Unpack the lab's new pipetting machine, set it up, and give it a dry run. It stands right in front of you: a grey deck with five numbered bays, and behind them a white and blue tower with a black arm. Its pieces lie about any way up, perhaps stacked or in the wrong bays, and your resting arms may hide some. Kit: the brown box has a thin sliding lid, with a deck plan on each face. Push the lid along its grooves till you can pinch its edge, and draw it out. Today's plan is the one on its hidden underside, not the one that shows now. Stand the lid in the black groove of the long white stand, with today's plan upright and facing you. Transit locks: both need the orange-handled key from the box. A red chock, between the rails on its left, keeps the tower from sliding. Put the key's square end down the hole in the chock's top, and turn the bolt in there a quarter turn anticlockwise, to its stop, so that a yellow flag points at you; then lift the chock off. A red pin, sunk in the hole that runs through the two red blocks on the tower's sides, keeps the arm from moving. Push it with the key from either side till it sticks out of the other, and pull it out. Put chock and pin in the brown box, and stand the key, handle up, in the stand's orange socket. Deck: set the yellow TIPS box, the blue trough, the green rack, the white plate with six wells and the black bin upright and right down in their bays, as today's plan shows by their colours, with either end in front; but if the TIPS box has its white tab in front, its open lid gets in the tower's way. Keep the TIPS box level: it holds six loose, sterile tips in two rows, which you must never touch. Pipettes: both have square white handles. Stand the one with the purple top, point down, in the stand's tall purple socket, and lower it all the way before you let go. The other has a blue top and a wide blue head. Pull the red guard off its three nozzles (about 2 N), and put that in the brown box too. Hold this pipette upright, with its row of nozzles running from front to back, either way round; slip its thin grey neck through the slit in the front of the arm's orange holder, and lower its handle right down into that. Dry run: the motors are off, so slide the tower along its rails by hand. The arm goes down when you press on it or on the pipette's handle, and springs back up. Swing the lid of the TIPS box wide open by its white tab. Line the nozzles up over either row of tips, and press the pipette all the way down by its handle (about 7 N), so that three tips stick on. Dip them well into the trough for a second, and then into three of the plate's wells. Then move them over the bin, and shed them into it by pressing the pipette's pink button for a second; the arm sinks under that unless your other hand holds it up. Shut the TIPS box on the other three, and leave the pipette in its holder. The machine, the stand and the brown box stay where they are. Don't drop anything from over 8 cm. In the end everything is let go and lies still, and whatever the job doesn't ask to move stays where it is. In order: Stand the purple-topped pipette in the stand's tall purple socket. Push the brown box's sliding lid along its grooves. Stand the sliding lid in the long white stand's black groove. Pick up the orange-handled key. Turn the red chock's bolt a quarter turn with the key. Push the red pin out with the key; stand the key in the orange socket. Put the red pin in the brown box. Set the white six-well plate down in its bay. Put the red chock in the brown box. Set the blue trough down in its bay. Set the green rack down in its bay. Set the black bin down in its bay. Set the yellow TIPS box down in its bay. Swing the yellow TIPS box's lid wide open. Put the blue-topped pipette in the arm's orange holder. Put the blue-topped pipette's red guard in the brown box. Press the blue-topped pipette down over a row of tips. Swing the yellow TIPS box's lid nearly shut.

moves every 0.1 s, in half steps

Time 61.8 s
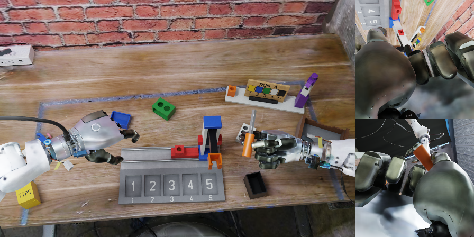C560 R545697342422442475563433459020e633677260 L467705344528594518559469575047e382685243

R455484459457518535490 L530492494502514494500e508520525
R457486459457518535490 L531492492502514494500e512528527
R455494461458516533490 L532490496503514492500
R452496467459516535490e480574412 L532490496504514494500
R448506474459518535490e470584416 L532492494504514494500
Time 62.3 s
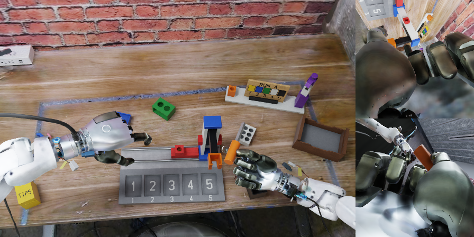C560 R535693336439421508574440470020e632686244 L474704341534593516565464567047e383688248

R447504482459520539490 L533492492504514494500
R438524492459518537490 L532492494504514494500
R430542497459516535490 L532492494504514494500
R423550505457518537490 L533492492504514494500
R421552509459518537490 L533492492504516494500
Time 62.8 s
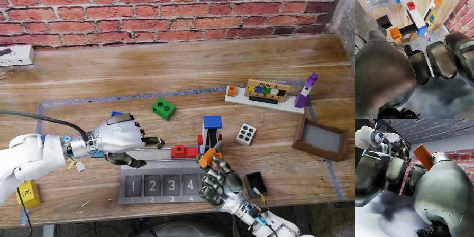C560 R520702336469417546585454474020e620706230 L482703339540590515571459557047e385691254

R419554510459518539490 L533492492504516496500
R419554512459518537490 L532492494506514496500
R419554512457518537490 L532492494506514494500
R419554514457518537490 L533492492504516494500
R447530508474510524490 L518494497502510496500
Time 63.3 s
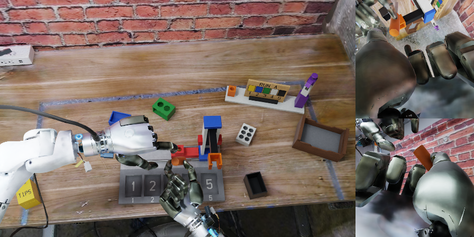C560 R500717339504436577592473473020e592724220 L491701336546588512577453544047e389695262

R476506500493502512490 L506496502
hold
hold
hold
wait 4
L508518501502498500500
